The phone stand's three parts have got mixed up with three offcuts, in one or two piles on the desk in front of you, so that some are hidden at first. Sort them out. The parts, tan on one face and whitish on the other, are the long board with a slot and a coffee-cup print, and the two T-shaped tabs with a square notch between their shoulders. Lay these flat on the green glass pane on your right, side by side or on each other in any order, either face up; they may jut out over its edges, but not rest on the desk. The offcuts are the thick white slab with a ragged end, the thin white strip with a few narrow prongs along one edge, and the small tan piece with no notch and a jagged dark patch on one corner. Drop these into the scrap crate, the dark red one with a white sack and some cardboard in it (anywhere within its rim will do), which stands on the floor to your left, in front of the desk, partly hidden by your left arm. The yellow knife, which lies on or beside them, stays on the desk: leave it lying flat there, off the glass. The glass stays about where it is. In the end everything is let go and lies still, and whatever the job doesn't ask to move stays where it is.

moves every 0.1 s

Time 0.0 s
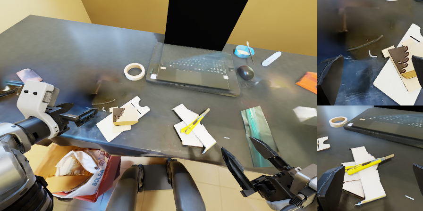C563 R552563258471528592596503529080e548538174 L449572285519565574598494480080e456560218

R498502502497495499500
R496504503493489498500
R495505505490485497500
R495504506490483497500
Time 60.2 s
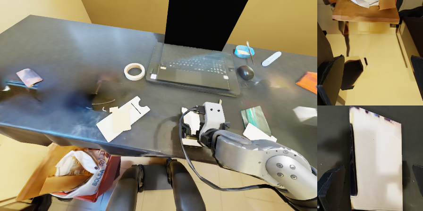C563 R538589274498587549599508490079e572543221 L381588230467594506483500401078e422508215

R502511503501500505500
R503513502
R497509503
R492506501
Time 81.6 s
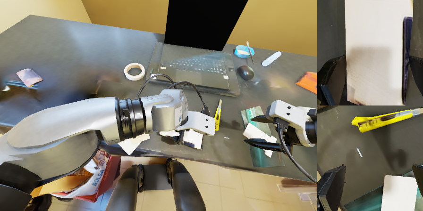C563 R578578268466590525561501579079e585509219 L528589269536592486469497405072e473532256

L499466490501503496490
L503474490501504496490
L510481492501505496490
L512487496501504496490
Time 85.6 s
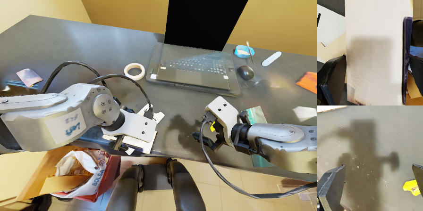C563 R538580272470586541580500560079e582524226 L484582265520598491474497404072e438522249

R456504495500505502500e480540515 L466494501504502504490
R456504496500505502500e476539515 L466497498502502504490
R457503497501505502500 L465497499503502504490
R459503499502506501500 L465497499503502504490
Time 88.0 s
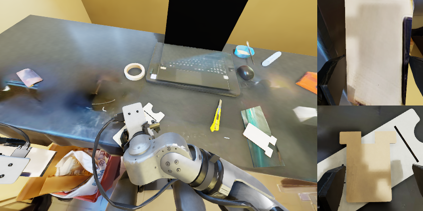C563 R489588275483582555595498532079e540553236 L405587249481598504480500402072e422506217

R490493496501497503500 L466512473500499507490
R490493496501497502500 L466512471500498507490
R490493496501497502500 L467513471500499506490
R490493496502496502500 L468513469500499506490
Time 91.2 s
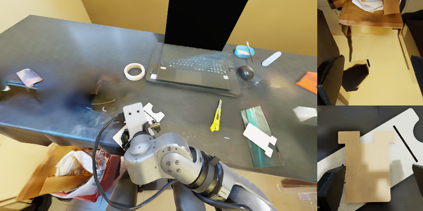C563 R490588275483582555595498532079e539554234 L387589234468594507483501401078e422506215

R489492496502497503500 L496499495
R489492496501497503500 L496499495
R488492496501497503500 L496499495
R488493496501496503500 L496499495
R488493496502496503500 L497499495
R489493496502496502500 L498499495
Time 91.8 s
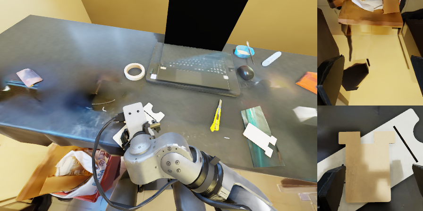C563 R490588275483582555595498532079e538554234 L386589234467594507483501401078e422506215

R489493496502497502500 L498499495
R489493496502497502500 L499500495
R488493496501496503500 L499500495
R489493496501497503500 L499500495
R489493496501497503500 L499500495
R485499495502498502500 L499500495
R480504493502499503500 L499500495
R480508493502499502500 L499500496
R484508494502498502500 L500500497
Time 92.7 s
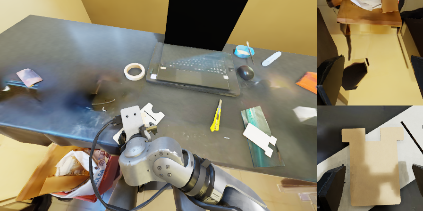C563 R487592274484582556596498530079e536554233 L386588233466594506483500401078e422506215

R487507495502497502500
R488505496502497503500
R488501496501496503474
R489499495501496502474
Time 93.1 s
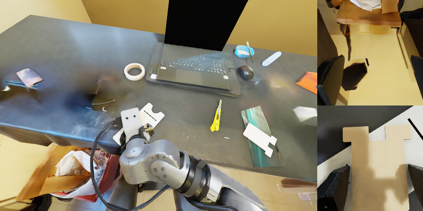C563 R486594274483581556596500529066e536554232 L386588232466594506483500401078e422505214

R492498494501496501485
R492498494501497500489
R492498494500497500489
R493498494500497500490
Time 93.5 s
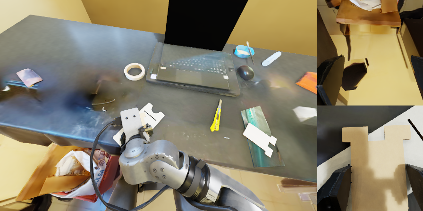C563 R486594274483581557596500529064e536554232 L386588232466594506484500401078e422505214

R492492494500496501490
R492485494500496501490
R495477495501496501490
R494470495501497503490
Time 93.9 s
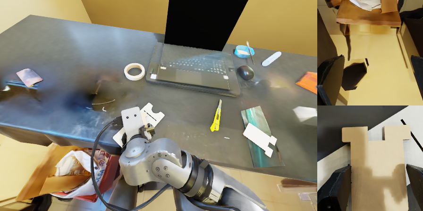C563 R488591274485582556596497529064e537554232 L386588232466594506484500401078e422505214

R497466496501496504490
R500465495501496504490
R497474496501496504490e497501497
R491483495502496504490e494501496
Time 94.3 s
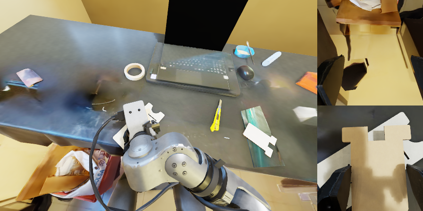C563 R491584274484582555596498529064e538554233 L386588232466594506484500401078e422505214

R489490496502496503490
R490491497503496502490
R490492497502497502490
R490492497502497502490
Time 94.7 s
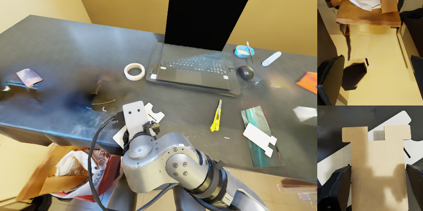C563 R491584273484582555595498530064e537554232 L386588232466594506484500401078e422505214

R490492497502497503490
R489492497502496503490
R489492497502496503490
R489492497502497503490
R489492497502497503490
R489492497502497503490
R489492497502497503490
R502492496502500503490
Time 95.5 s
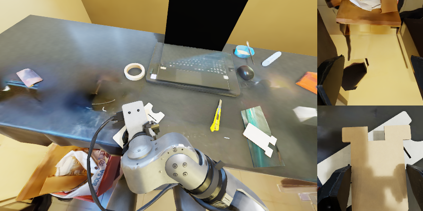C563 R490583273483582555595499530064e538554231 L386588232466594506484500401078e422505214

R516493496502503502490
R530495496501506502490
R534495497501507502490
R535495496500508502490
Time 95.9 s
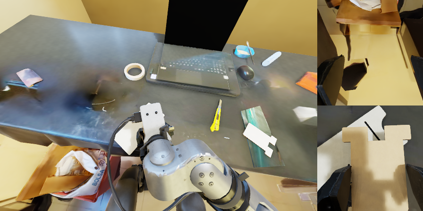C563 R502583272489581558598498521064e545556227 L386588232466594506484500401078e422505214

R534495496500508502490e516503480
R535495496500508502490e516502479
R536495497501508501490
R537495499502508501490
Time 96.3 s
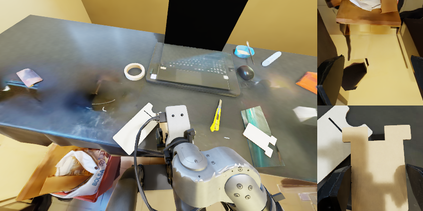C563 R516582271496581559600497509064e552556220 L386588232466594506484500401078e422505214

R535496497501508502490
R535497497500508502490
R535496497500508503490
R536497498500508503490
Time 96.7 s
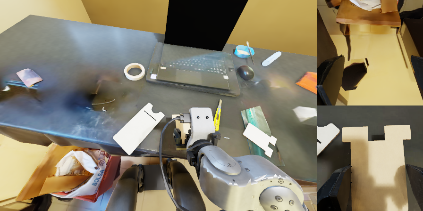C563 R530582270502581559600498499064e559553214 L386588232466594506484500401078e422505214

R536497498501509502490
R536497498501509502490e515491481
R537497498501509502490
R539497498501509501490
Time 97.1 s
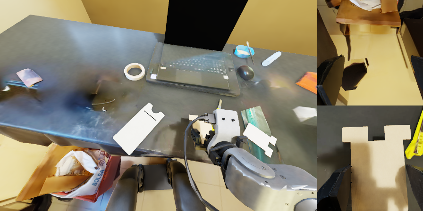C563 R544582269509581559599498487064e565549208 L386588232466594506484500401078e422505214

R539497498501509501490
R538497499501509502490
R539497499501509501490
R541499498500510501490
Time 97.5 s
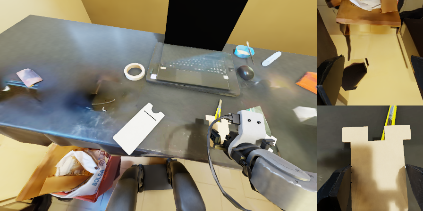C563 R557581268514580558597499477064e570545203 L386588232466594506484500401078e422505214

R542499498500511501490
R543499498500511501490
R542499498500510501490
R543499497500510500490
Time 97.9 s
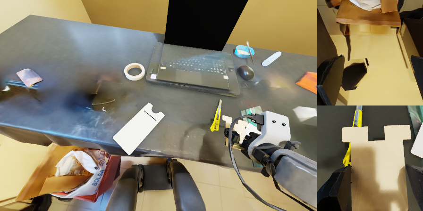C563 R571581267520580556594499466064e573541199 L386588232466594506484500401078e422505214

R544499497500511500490
R544499497500511500490
R545498497501511500490
R546498496501511500490
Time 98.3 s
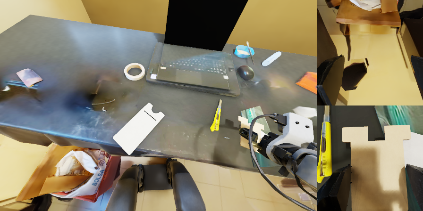C563 R583582266525581553590500457064e575538198 L386588232466594506484500401078e422505214

R547498496500511499490
R547500496500511498490
R546502496500511498490
R537508497501509499490
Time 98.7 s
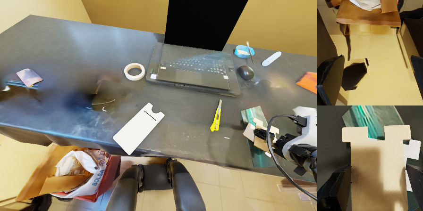C563 R597583265531581550584501446064e577536200 L386588232466594506484500401078e422505214

R528512498501506498490
R517517498500504498490
R510520498
R507513497499501499516
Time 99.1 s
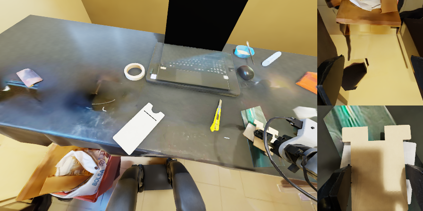C563 R602589265533581549582502443066e576537201 L386588232466594506484500401078e422505214

R507505497500501498516
R506499498500501498511
R506498498
R505498498
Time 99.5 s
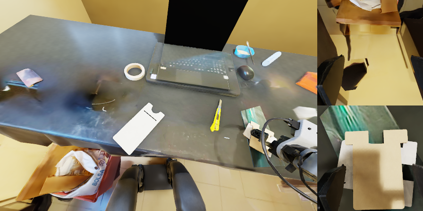C563 R602590265533581549582501443078e576538201 L386588232466594506484500401078e422505214

R505498498
R505498498
R505488498
R505479498
R504468499
R503463500
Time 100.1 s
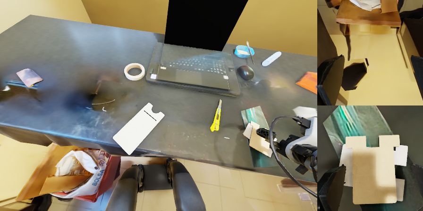C563 R603584264534581548582499443078e577536201 L386588232466594506484500401078e422505214

R502473500
R502485500
R502494500
R504495499
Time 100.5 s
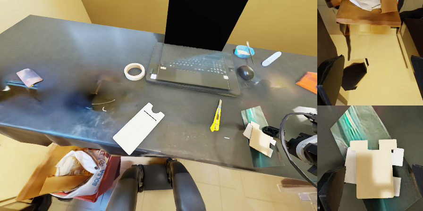C563 R602580265534581549582500443078e578534200 L386588232466594506484500401078e422505214

R504495499
R504495499
R504496499
R503496499
R503496499
R504496499
R504497499
R504497499
R504497499
R497497500499494500500
R489497502498488501500
R482498503496482501500
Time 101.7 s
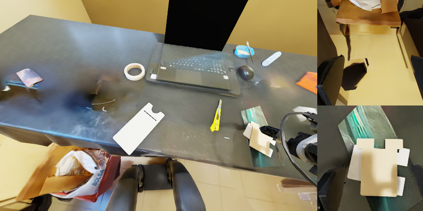C563 R599579266528582551587502450078e579532200 L386588232466594506484500401078e422505214

R479498504495479501500
R478499502495478500500
R478499502495478500500
R478499503495479500500
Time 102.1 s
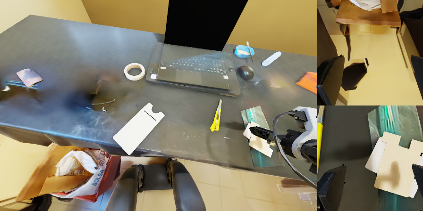C563 R590579267512584552597502475078e582528202 L386588232466594506484500401078e422505214

R479499503495479500500
R478499504495479499500
R479500503495478499500
R478500503495478499500
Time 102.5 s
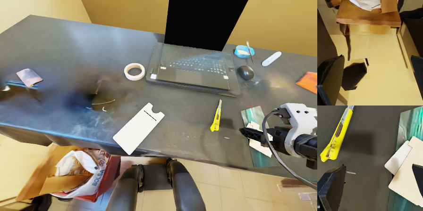C563 R581579269498587549600502501078e584524206 L386588232466594506484500401078e422505214

R479500503495478498500
R479500503495479498500
R479501503495479497500
R480501502495479497500
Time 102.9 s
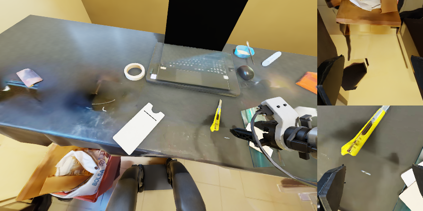C563 R572579271486589543596502528078e585522212 L386588232466594506484500401078e422505214

R480501502495479497500
R481501501495479496500
R481502501495479496500
R481503501494479495500
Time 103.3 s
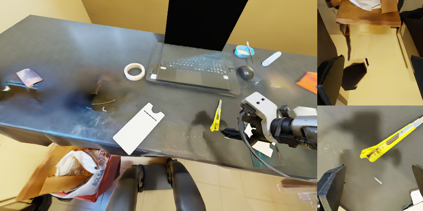C563 R563579273477591534585502553078e584520220 L386588232466594506484500401078e422505214

R482503501495479495500
R483504500495479494500
R483505500495479495500
R482504502496480495500
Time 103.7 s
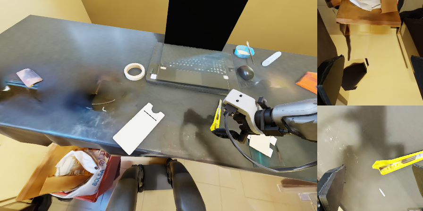C563 R554579275473593523567502574078e583520228 L386588232466594506484500401078e422505214

R483505502496480494500
R483504502496480494500
R483504503497479494500
R485505504498480493500
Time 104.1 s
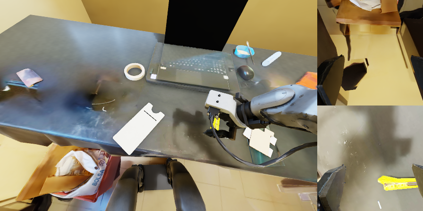C563 R546581275472595511545502589078e579521236 L386588232466594506484500401078e422505214

R484505505499480493500
R483504506499480494500
R483504507499480494500
R483504507500480494500
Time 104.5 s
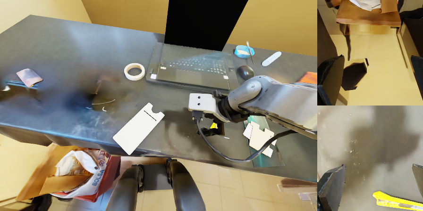C563 R537582277476597503519502598078e574522243 L386588232466594506484500401078e422505214

R483504508500480494500
R483503508501480494500
R482503509501480494500
R482503509502480494500
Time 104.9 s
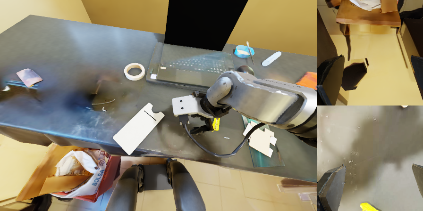C563 R530583278481598497496503600078e568522249 L386588232466594506484500401078e422505214

R481502511503479495500
R481502511503479495500
R481501512503479495500
R480501511503480495500
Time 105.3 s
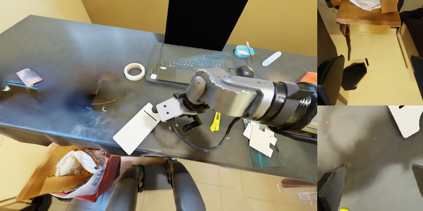C563 R521585279488599493466502594078e560523255 L386588232466594506484500401078e422505214

R481501512504480495500
R480501512504480495500e477504509
R480501512505480496500e477504507
R487498512504487497500
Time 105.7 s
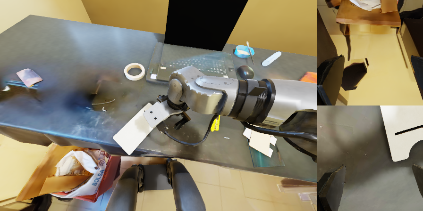C563 R514587281494600493444502583078e552524258 L386588232466594506484500401078e422505214

R489497512504489498500
R489498511504490498500
R488498510504489498500
R492497510503492499500
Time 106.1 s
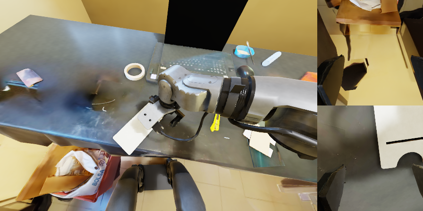C563 R510588282497600495434502575078e547524260 L386588232466594506484500401078e422505214

R493497509503493499500
R493497509503494499500
R493496510504494499500
R492496509503494499500
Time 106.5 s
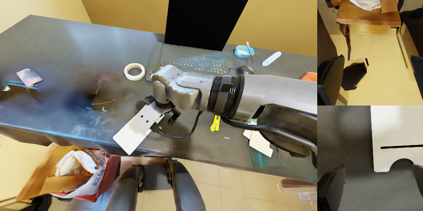C563 R507588283499600496427502568078e544524260 L386588232466594506484500401078e422505214

R492496509503494499500
R495496508503496500500
R498496508
R500495508
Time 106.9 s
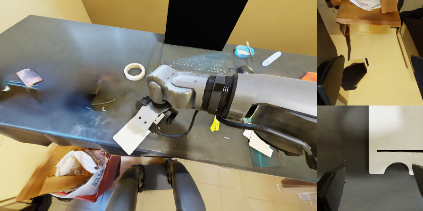C563 R506588283499600496423502564078e542524260 L386588232466594506484500401078e422505214

R500496508
R500496507
R500495507
R499495507
R500495508
R500495507
R500495507
R500495507
R499496507
R499496507
R503500512502502500461
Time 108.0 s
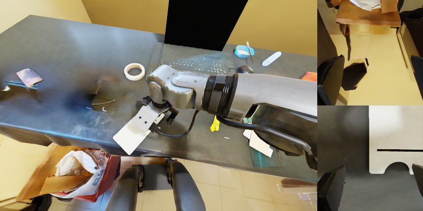C563 R506588283500600496423502564078e542524260 L386588232466594506484500401078e422505214

R508504517502502500461
R510507519502502500475
R510508517502502501493
R507508513
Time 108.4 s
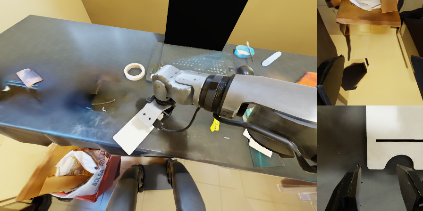C563 R508592287499600497424501564040e541526260 L386588232466594506484500401078e422505214

R504508510
R502508507
R502507507
R502503507502501499472
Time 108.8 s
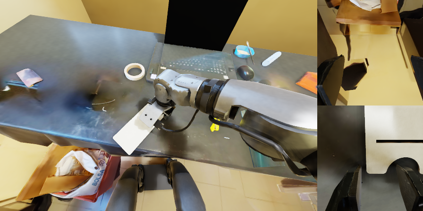C563 R509595287499600497424501564040e539527259 L386588232466594506484500401078e422505214

R502500506502501500472
R504500504501501499484
R504500504501502499489
R504500504501502499489
R504500504501502499489
R504493504
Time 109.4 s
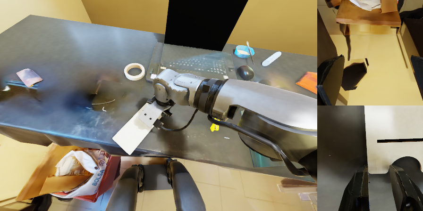C563 R508595288498600498423500564023e539527259 L386588232466594506484500401078e422505214

R504487504
R505479503
R503473503
R505469502
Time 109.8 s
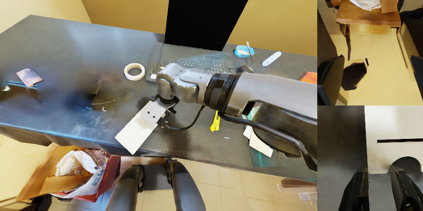C563 R511591288501600498423502564023e543525260 L386588232466594506484500401078e422505214

R504468498
R500476499
R498486501
R495492503
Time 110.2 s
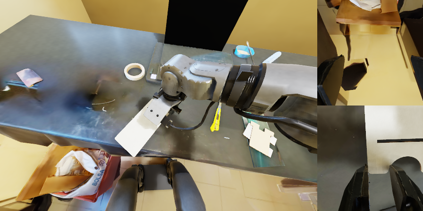C563 R513585287501600498423502564023e548521260 L386588232466594506484500401078e422505214

R497493505
R498493506
R498493506
R498493506
R498493506
R497493506
R497493506
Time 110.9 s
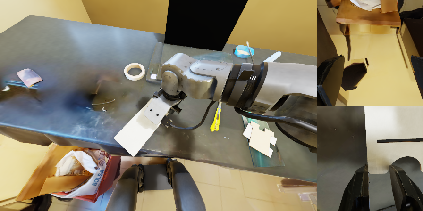C563 R513584287500600498423501564023e548521261 L386588232466594506484500401078e422505214

R498495505
R499496504
R498496504
R499496504
R499496504
R498496504
R498496504
R498496504
R498496504
R498496504
R499497503
